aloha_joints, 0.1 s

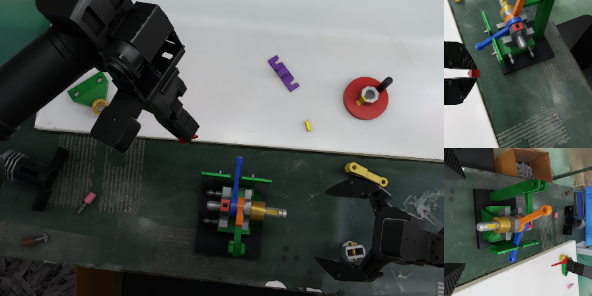R joints 45 -47 -28 -154 -13 37 69, 230 -155 114, 7 70 -71, 99 -10 0, 108. L joints -71 34 -68 -85 9 -65 -103, 367 90 147, -20 -26 -94, 37 87 -32, 11. Camera 203 9 893, 18 2 -98, 9 -100 0
[-1.237, 0.596, -1.189, -1.477, 0.157, -1.129, -1.798, 0.10, 0.783, -0.816, -0.487, -2.692, -0.230, 0.639, 1.208, 1.00]

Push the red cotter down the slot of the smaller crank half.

[-1.428, 0.449, -1.476, -1.310, 0.319, -1.135, -1.810, 0.00, 0.783, -0.816, -0.487, -2.692, -0.229, 0.639, 1.208, 1.00]
